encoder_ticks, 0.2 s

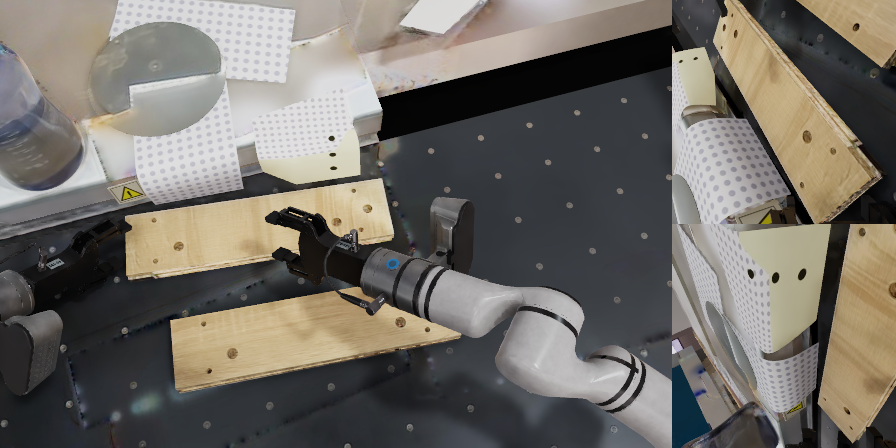R joints 15 109 -115 -108 -148 -38 295, 428 12 119, 66 64 -40, -57 7 -82, 49. L joints -36 -86 91 41 79 65 -9, 504 228 53, 48 -62 -62, -38 49 -78, 61. Camera 155 21 781, 38 -11 -92, -28 -96 0
2216,3289,735,818,361,1611,5410,49,1640,1069,3087,2510,2949,2789,1941,61

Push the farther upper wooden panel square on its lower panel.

2216,3289,735,818,361,1611,5410,50,1647,1064,3094,2524,2955,2787,1933,62
